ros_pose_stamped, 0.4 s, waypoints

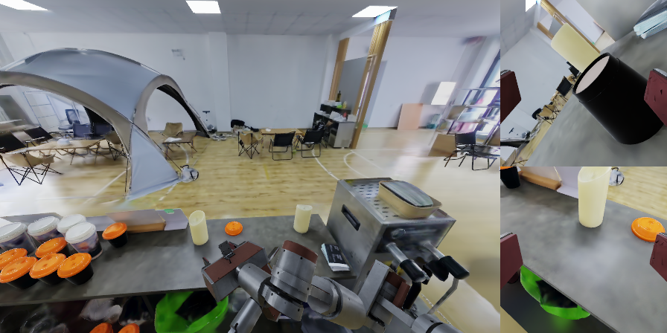R 409 98 193, 69 52 -50, 61 -80 0, 84. L 459 -119 85, 80 -60 0, -41 -54 -73, 84. Base. Camera 49 1 678, 90 0 -44, 0 -100 0
right_pose: {position: {x: 0.4087, y: 0.0982, z: 0.1926}, orientation: {x: -0.821, y: -0.278, z: -0.473, w: 0.157}}
right_gripper: {position: 0.0840}
left_pose: {position: {x: 0.4595, y: -0.1195, z: 0.0853}, orientation: {x: -0.524, y: 0.474, z: -0.705, w: 0.063}}
left_gripper: {position: 0.0837}
base: {forward: 0.0000, left: 0.0000, turn_left: 0.000}

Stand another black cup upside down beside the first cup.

right_pose: {position: {x: 0.4089, y: 0.0981, z: 0.1924}, orientation: {x: -0.821, y: -0.278, z: -0.473, w: 0.158}}
left_pose: {position: {x: 0.4586, y: -0.1200, z: 0.0846}, orientation: {x: -0.665, y: 0.243, z: -0.675, w: -0.205}}
left_gripper: {position: 0.0840}
base: {forward: -0.0001, left: 0.0000, turn_left: 0.000}
